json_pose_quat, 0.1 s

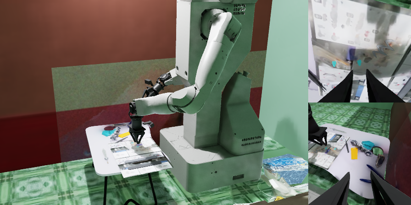R 272 -275 180, 81 31 -50, 35 -94 0, 39. L 407 5 41, 0 0 -100, -18 98 0, 25. Camera 894 1714 926, -31 -89 -34, -94 33 0
{"right": {"position": [0.272, -0.275, 0.180], "rotation": [0.089, -0.853, -0.156, -0.491], "gripper": 0.039}, "left": {"position": [0.407, 0.005, 0.041], "rotation": [0.000, -0.093, 0.996, -0.002], "gripper": 0.025}}

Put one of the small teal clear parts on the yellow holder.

{"right": {"position": [0.270, -0.273, 0.179], "rotation": [0.088, -0.854, -0.154, -0.489], "gripper": 0.040}, "left": {"position": [0.402, 0.005, 0.025], "rotation": [0.000, -0.105, 0.994, -0.002]}}
